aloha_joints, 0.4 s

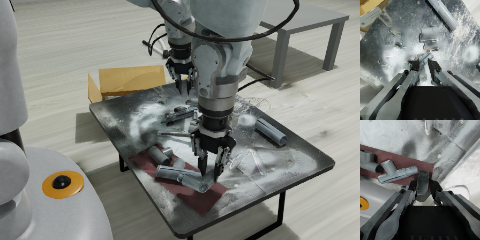R joints 58 64 -128 107 142 -28 17, 381 -197 306, -2 1 -100, 44 -90 -2, 27. L joints -23 -62 72 -89 -162 -19 -78, 514 119 331, 17 16 -97, 68 -73 -1, 21. Camera 28 -651 823, 44 72 -54, 85 -52 0
[-0.400, -1.075, 1.251, -1.553, -2.822, -0.336, -1.357, 0.22, 1.021, 1.123, -2.239, 1.870, 2.477, -0.493, 0.297, 0.29]

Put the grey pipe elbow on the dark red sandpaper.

[-0.343, -1.152, 1.174, -1.514, -2.762, -0.461, -1.423, 0.24, 0.987, 1.165, -2.272, 1.852, 2.524, -0.443, 0.314, 0.11]
